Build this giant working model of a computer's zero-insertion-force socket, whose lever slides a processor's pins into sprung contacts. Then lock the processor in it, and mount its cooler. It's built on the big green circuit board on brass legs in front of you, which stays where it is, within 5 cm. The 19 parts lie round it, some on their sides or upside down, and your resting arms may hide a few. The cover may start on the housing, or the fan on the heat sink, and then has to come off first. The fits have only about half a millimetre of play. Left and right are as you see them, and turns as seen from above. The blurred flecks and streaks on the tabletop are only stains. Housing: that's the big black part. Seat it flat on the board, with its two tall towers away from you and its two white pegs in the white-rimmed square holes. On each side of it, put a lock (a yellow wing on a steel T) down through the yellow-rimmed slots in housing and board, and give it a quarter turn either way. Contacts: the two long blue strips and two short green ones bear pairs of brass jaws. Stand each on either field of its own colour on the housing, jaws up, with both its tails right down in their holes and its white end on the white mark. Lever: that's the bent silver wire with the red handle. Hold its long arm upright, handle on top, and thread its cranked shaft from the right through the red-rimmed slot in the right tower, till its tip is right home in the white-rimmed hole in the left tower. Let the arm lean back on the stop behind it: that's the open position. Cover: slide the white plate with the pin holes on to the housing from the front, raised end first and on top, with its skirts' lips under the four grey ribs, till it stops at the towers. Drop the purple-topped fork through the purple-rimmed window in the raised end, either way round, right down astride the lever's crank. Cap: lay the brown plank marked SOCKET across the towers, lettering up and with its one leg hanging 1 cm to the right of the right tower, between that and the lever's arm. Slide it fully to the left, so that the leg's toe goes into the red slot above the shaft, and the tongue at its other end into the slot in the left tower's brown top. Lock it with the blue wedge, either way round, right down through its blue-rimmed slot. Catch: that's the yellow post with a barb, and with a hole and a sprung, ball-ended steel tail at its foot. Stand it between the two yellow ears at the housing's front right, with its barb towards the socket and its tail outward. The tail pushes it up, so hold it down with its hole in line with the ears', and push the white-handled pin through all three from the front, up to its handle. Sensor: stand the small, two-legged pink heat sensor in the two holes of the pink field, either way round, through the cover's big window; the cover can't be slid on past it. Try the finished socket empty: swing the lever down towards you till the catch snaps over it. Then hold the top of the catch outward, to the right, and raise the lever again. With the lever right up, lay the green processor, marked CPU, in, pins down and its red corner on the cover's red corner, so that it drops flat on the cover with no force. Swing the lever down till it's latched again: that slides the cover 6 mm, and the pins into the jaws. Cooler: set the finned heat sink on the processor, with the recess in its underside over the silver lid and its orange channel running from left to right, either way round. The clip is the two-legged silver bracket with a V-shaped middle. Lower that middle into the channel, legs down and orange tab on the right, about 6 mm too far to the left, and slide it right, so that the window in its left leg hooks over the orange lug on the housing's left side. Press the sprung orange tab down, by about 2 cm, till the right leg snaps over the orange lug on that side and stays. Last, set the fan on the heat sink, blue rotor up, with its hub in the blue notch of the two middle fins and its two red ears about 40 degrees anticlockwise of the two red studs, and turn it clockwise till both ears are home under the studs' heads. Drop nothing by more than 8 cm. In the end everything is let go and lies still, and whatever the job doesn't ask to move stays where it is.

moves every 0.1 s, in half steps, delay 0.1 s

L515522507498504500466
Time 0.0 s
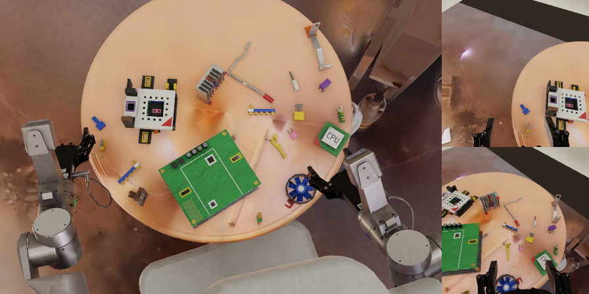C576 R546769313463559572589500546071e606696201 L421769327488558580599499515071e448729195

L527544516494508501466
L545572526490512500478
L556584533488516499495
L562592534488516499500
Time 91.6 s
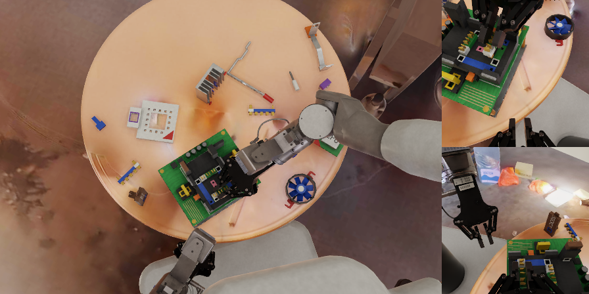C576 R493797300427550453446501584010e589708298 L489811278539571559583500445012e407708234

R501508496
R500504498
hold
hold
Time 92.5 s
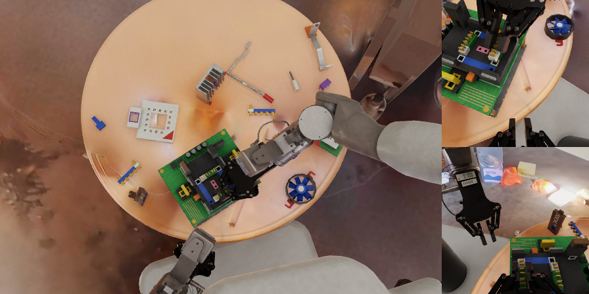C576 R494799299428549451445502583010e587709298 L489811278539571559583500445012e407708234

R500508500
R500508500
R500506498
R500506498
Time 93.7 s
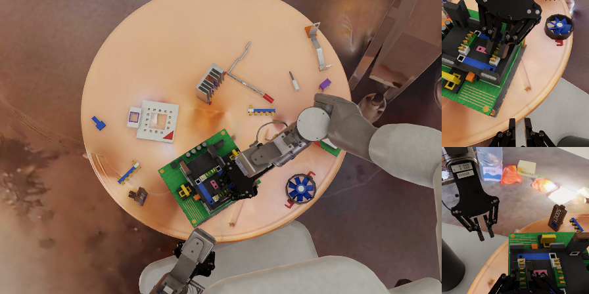C576 R493803299428549451445502583010e583711297 L489811278539571559583500445012e407708234

hold
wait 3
R500502500500500500514
R502500500500500500506
hold
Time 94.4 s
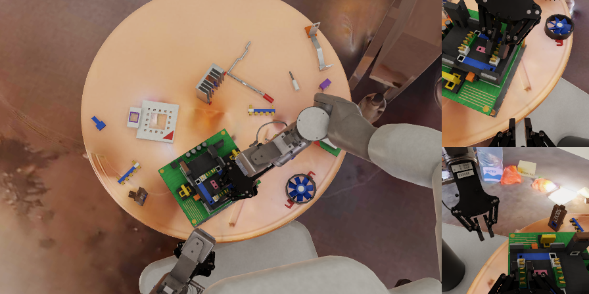C576 R493803299428549451445502583015e582711297 L489811278539571559583500445012e407708234

hold
hold
hold
R505498503 L487474512494490499540
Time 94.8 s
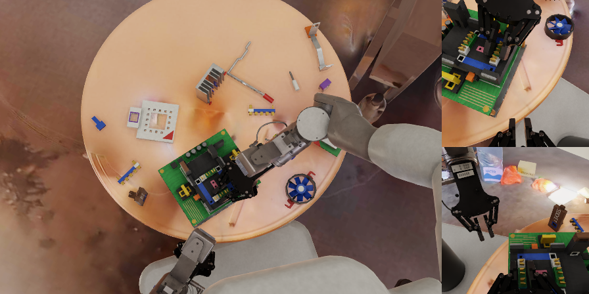C576 R493803299428549451445502583016e583711297 L489811278539571559583500445012e407707234

R509494506 L475450521488480497540
R512492509 L460422542482468496540
R514488511 L450410550476458497526
R519484516 L443422563474452496515
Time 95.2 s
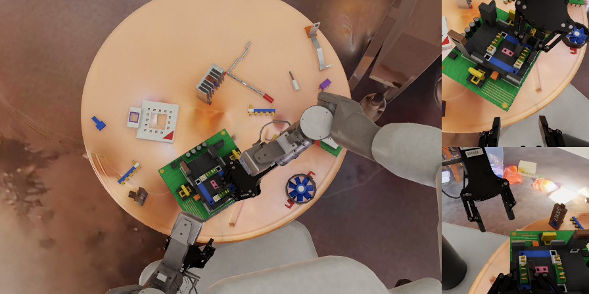C576 R495802300428549451445502583016e584710297 L482801282529578555592494461059e402702233

R524482520 L441446565473450494505e482478490
R522482523 L434470569472448496500e495492497
R520482521 L434486569470446495500
R521488533503512497500 L434494569470448495500
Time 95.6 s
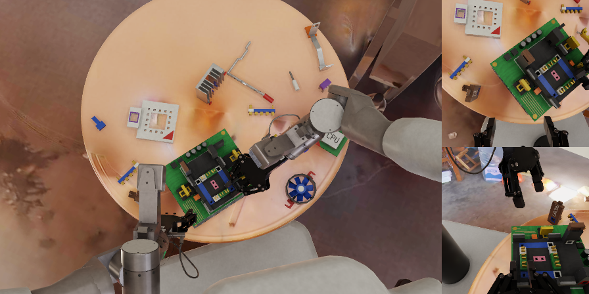C576 R500799302428549451445503583016e589708298 L470793293513589543599486500069e399698233

R525494546506524491500 L431492573472448498500
R536498561508538483500 L429506572470446497500
R544498571509544479500 L431518573470448497500
R548508572509546479500 L434552565474452498500
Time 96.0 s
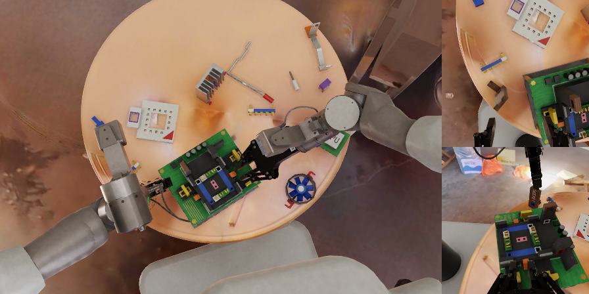C576 R506799313425558468463503593016e598704298 L457795304503597522591488540069e403699241

R544518569509544479500 L440578558476456499500e564544543
R532542548505532485500 L453592539478464499500e572550536
R521558533504522491500e488530481 L465592527482470498500
R512556519501514494500e481534484 L478570518486480499500
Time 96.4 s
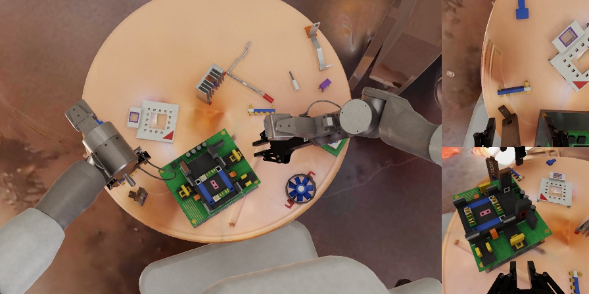C576 R514805326428569492490501600016e605701295 L446809315500600507576496565069e414706249

R508542512501510496500 L479548512490484500500
R502522509502506498500 L490522508496492499500e530518505
R499506504 L493506503e513514495
L505502497
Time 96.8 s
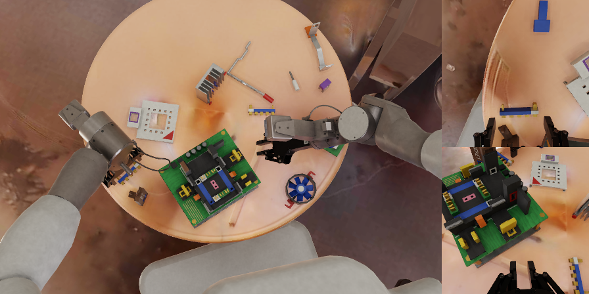C576 R516812328429571497496500600016e602705293 L443817318500600501570499571069e422709254

R497498503 L503502497
R497498503
R497498503
hold
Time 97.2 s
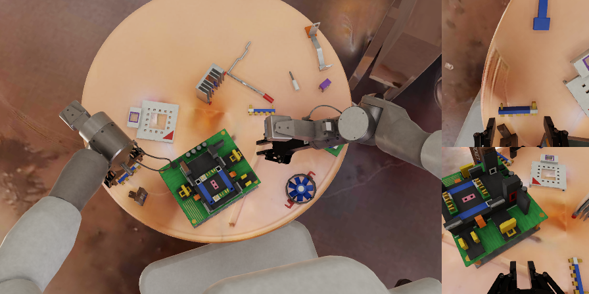C576 R516812328429571498497500600016e602705293 L443818318500600501570499572069e423710253

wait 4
L500506500
L500512498
L500512498
L498514498
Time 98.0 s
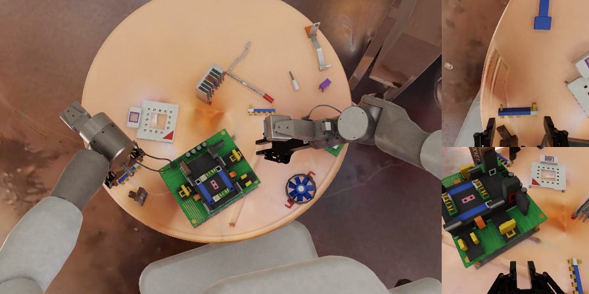C576 R515812328429570498497500600016e602705293 L443819317500600501570499572069e423710253

L500514498e517514496
L500512498e516514493
L505512497
L500514500
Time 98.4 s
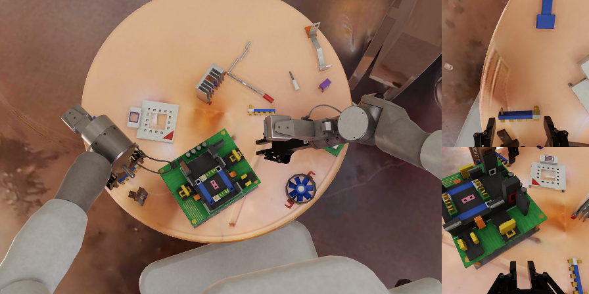C576 R515812328429570498497500600016e602705293 L443821317500600501570499572069e426712253

L500512500
L500510500
L500510500
L498510500
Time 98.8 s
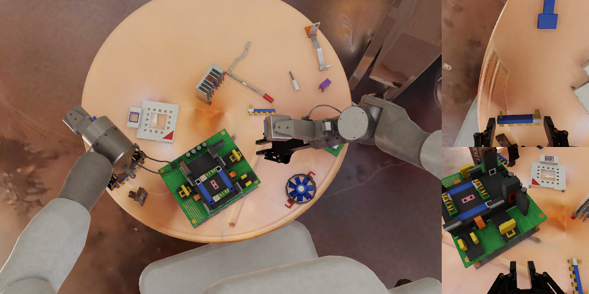C576 R515812328429570498497500600016e602705293 L443824317500600501570499572069e427713253

L500508500
L500504500
hold
hold
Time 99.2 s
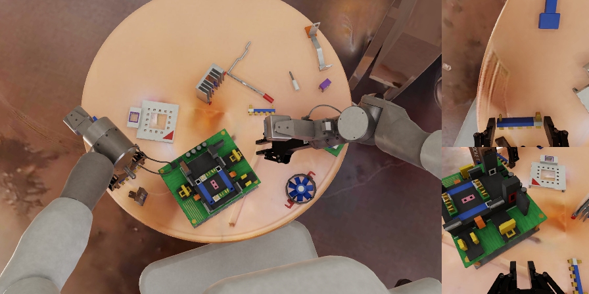C576 R515812328429570498497500600016e602705293 L443825317500600501570499572069e428713254

hold
L498502500500498500480
L498502500500498500480
L500500500500500500487
L500500500500500500487
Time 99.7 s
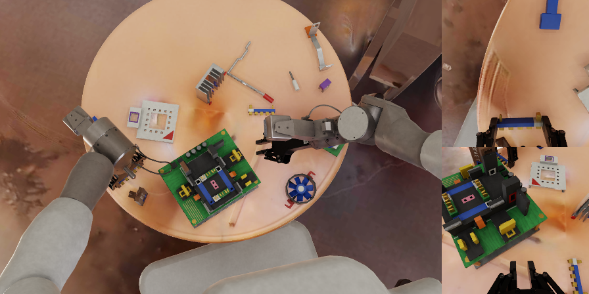C576 R515812328429570498497500600016e603705293 L443825317500600501569499572063e428713254

L500500500500498500487
hold
R494472499497504503507 L500494500
R490444500495508505507 L500488500
R485410503494512509505 L500482502
R483388504493514513500 L498478502
R476378505492518517500 L500470502
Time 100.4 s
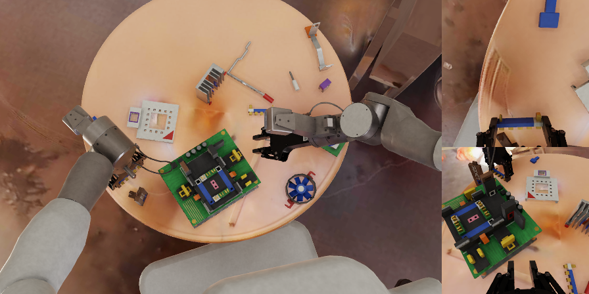C576 R513799328426567500503504600022e609700292 L443823317500600500569499572063e427712253

R474380505492522519500 L500464502
R459410501486532528500e531494470 L518456512510496490490
R451442499481540533500e512522466 L536450524519492478490
R446478492476544536500 L557436531528488467490e463514437
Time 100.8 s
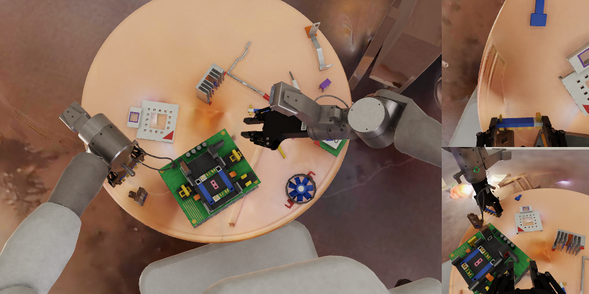C576 R505778331417554512522513597022e616696288 L446815318505600505568493573063e421712249

R441494491475542538500 L568422535533484460490e470520424
R441506489475542538500 L578416536537482455490
R442506493476544536500 L574416535536484457490
R446506492477540532500 L572416534536484459490
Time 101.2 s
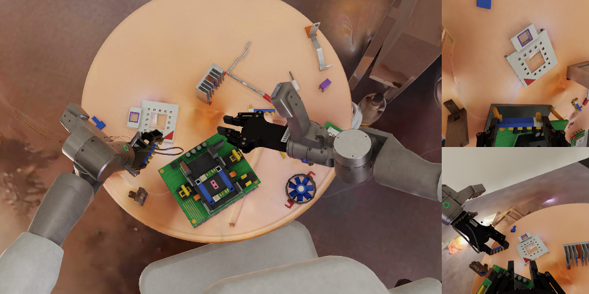C576 R494775332412533533545537581022e611706282 L461799326531590530552457574063e416715236

R450504493479536530500 L572416534536484459490e512528437
R464506496485528523500 L565424529531484462490e525532442
R473506494488518516500e468536466 L564430526527486463490
R488504497494510507500 L547448519520490474490
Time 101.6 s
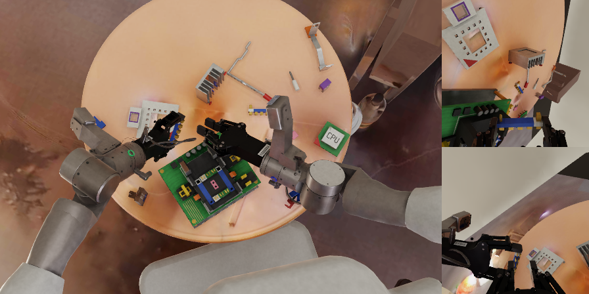C576 R485775332416522550553555564022e603716275 L475783333549568554528428564062e417719225

R497502497 L532464513514492483490
L515484507508496492490e519514486
L505494503e514510491
hold
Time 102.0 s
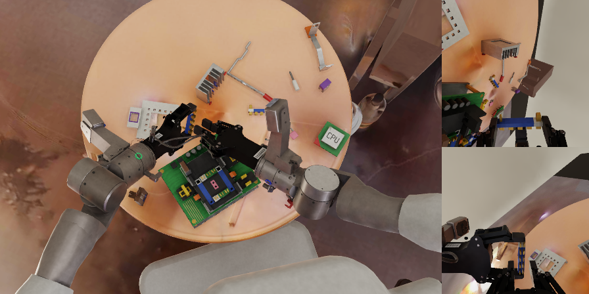C576 R484775332417521552554557562022e601718273 L481777336554557562518420558062e420721221

hold
hold
R496502501
R493504505
R492504507
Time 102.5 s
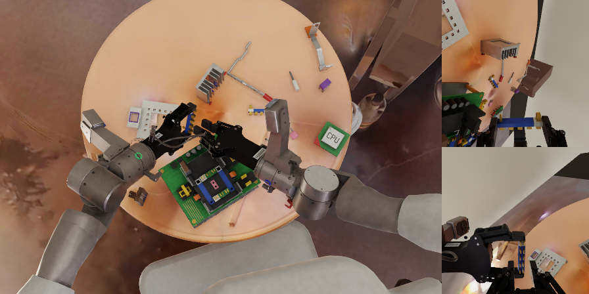C576 R484776331417521552554558562022e601718273 L481777336554557562517420558062e420722221

R492502508500502500500
R488502508
R490502506
R490502508
